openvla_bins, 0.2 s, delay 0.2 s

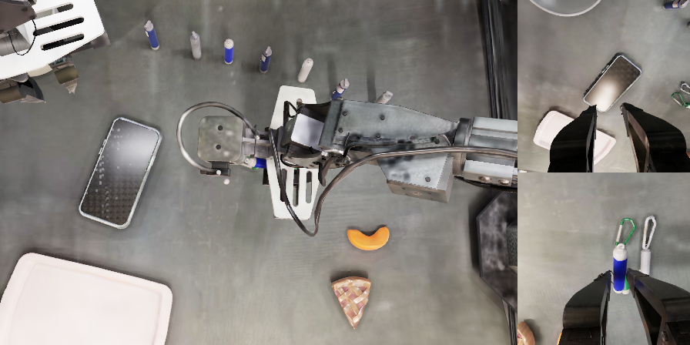R 20 -11 640, -26 13 96, 6 -99 15, 12. L -219 -90 509, -9 15 98, 93 -35 14, 25. Camera 701, 7 -16 -98

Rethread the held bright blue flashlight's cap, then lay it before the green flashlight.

132 132 134 127 152 118 0 128 128 128 128 128 128 103
